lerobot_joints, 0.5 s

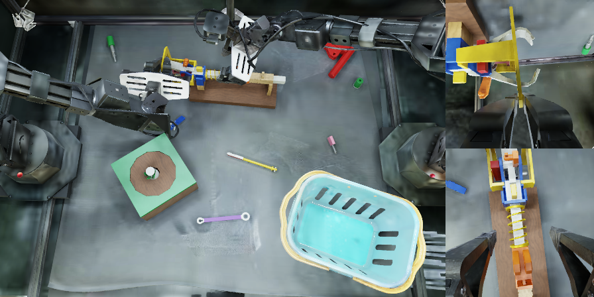R joints -29 17 9 20 31 -32, 217 17 108, 10 56 -82, 99 -16 1, 61. L joints 5 6 38 71 64 55, 218 155 127, 86 -3 -51, 7 100 6, 4. Camera -248 -5 862, 32 2 -95, 2 -100 -2
{"right_j1.pos": -28.6, "right_j2.pos": 16.7, "right_j3.pos": 9.2, "right_j4.pos": 19.5, "right_j5.pos": 31.2, "right_j6.pos": -32.3, "right_grip.pos": 99, "left_j1.pos": 5.1, "left_j2.pos": 6.3, "left_j3.pos": 38.3, "left_j4.pos": 71.2, "left_j5.pos": 64.1, "left_j6.pos": 55.3, "left_grip.pos": 6}

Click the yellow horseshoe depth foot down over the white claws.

{"right_j1.pos": -28.6, "right_j2.pos": 16.7, "right_j3.pos": 9.2, "right_j4.pos": 19.5, "right_j5.pos": 31.2, "right_j6.pos": -32.3, "right_grip.pos": 100, "left_j1.pos": 5.1, "left_j2.pos": 6.4, "left_j3.pos": 37.7, "left_j4.pos": 70.4, "left_j5.pos": 64.6, "left_j6.pos": 56.9, "left_grip.pos": 30}
